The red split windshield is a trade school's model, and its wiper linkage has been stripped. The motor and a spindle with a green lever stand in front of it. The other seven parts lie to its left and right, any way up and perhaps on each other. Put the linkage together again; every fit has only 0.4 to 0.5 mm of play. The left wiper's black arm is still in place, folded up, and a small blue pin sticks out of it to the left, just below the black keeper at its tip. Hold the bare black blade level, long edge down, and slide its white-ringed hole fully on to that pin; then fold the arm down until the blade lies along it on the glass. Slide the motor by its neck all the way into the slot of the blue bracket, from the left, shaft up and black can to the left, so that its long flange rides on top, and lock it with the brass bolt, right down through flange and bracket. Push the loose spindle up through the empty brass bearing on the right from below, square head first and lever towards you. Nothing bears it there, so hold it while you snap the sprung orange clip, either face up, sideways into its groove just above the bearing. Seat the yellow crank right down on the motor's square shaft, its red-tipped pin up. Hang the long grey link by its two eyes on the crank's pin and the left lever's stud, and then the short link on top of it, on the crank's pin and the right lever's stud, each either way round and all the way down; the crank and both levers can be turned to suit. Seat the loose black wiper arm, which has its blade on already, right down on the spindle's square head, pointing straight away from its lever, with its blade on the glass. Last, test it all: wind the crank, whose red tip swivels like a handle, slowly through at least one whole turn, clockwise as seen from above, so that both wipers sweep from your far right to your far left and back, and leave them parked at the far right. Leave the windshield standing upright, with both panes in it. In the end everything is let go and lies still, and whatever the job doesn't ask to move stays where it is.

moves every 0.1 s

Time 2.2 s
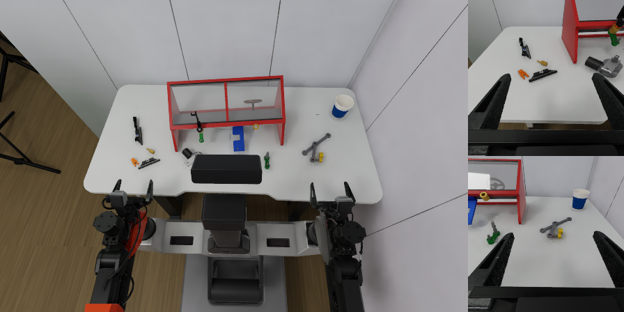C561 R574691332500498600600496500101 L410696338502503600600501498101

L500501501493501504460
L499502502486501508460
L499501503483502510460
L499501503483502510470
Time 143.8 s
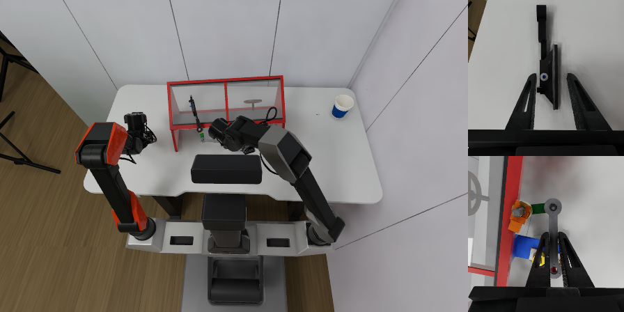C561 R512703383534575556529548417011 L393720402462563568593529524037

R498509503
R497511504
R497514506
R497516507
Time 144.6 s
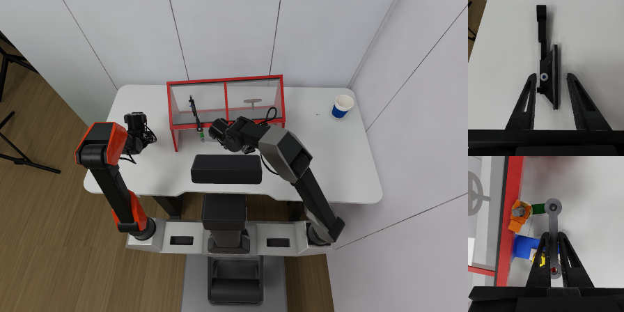C561 R512704384534574558530549418010 L393720402462563568593529524037

R497515504
R497514504
R497514504
R497515504
R497514504
R497515504
R497515504
R497514504
R497514504
R497507500
R496500496
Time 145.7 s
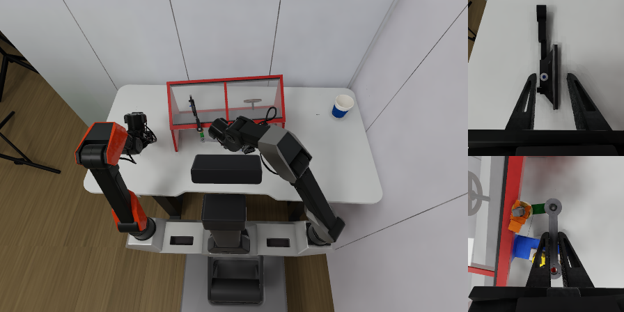C561 R512704384534574557530549418010 L393720402462563568593529524037

R497495493
R497490491
R497487489500500500491
R498485489500501498491
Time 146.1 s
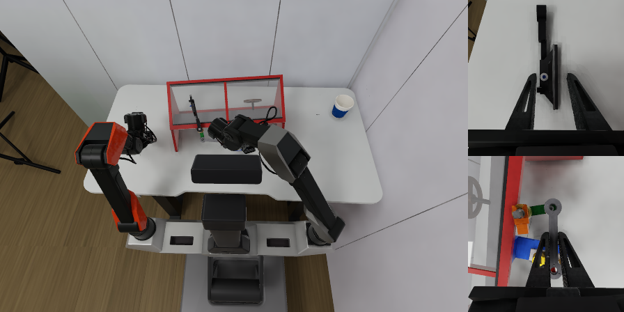C561 R513702382538575555529547416011 L393720402462563568593529524037

R495487491502502496491
R492489497505503495490
R492491498505503494491
R491491498504503494491
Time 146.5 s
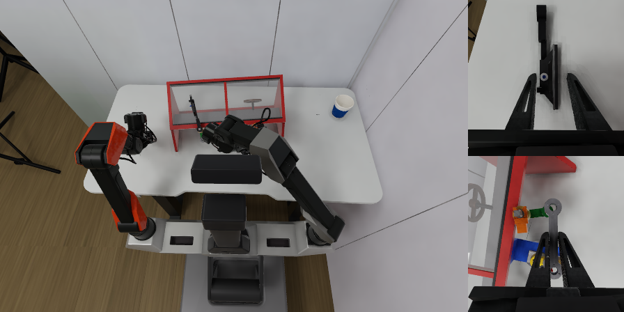C561 R513700381547569555529546416011 L393720402462563568593529524037

R493493500503501498490
R493496501
R496496501
R497495500
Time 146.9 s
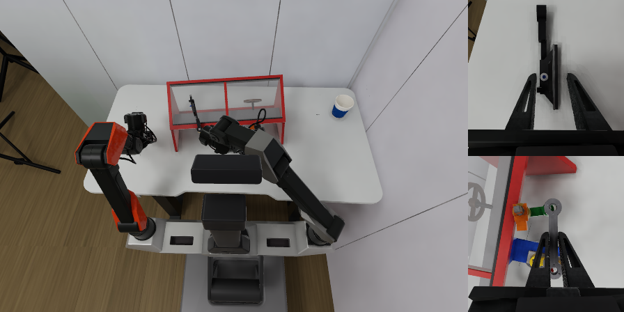C561 R512702382551566554529546416011 L393720402462563568593529524037

R497494500
R497492499
R496492499
R496492499
R497492499
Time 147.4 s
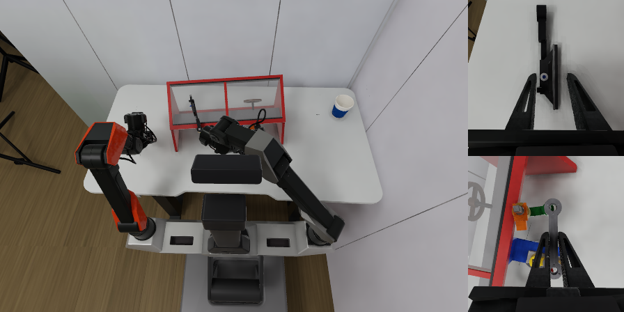C561 R512701382551566555529546416011 L393720402462563568593529524037

R497493499
R498496500
hold
hold
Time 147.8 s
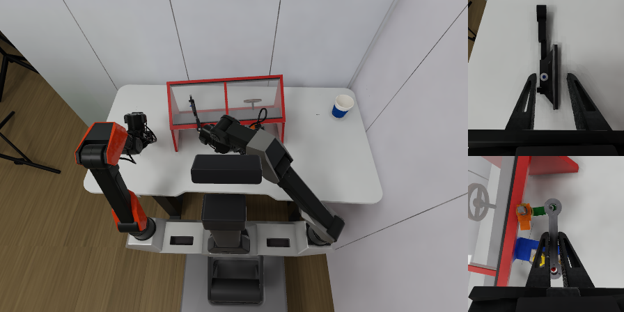C561 R512700382550567555529548417011 L393720402462563568593529524037

hold
R505501489493496497490
R511503478487492495490
R512513474484493494490
R510524475484494493490
